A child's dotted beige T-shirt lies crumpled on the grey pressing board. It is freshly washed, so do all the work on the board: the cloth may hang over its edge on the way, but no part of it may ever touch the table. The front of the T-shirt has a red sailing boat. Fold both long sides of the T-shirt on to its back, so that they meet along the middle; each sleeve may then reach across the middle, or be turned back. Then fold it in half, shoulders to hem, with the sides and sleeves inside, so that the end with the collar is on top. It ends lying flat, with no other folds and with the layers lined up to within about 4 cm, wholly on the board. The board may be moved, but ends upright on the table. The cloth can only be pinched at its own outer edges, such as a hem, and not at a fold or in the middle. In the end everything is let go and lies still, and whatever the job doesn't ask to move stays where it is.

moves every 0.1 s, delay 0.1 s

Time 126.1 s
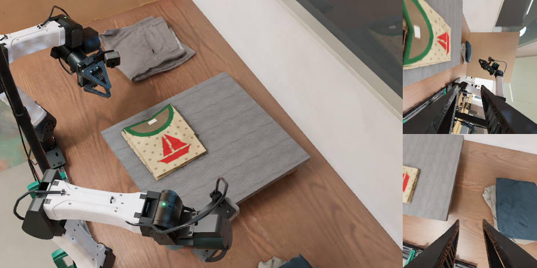C553 R507749365540583539568501427039 L434744470570524433519403486039

done
